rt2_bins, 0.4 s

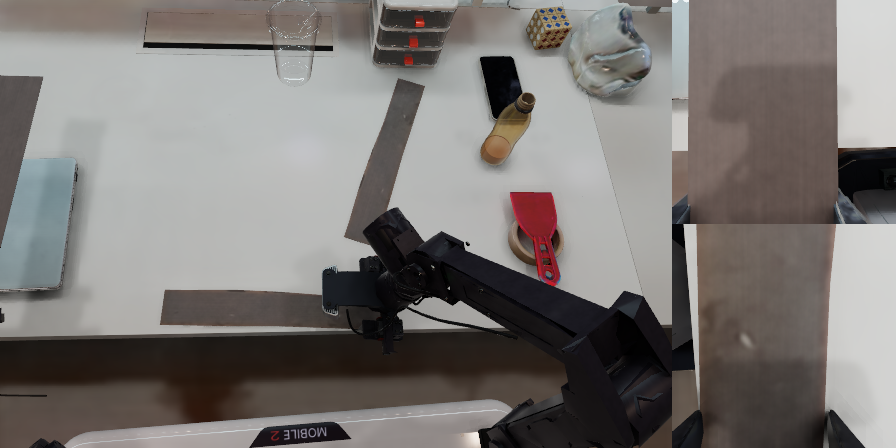R 224 -115 13, 1 31 -95, 100 -6 -1, 57. L 212 408 174, 44 0 -90, -4 -100 -2, 64. Camera -3 10 859, 41 -10 -91, -8 -99 7

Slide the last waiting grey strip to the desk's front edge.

0 126 127 128 128 129 128 94 128 128 128 128 128 128 108
